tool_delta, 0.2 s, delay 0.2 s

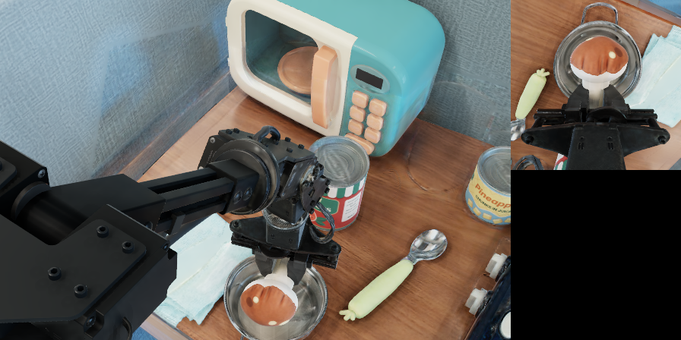R 26 555 313, 1 100 2, -96 1 28, 18. Camera 608, 0 79 61, 100 0 0

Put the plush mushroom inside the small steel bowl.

R503501522500502500482
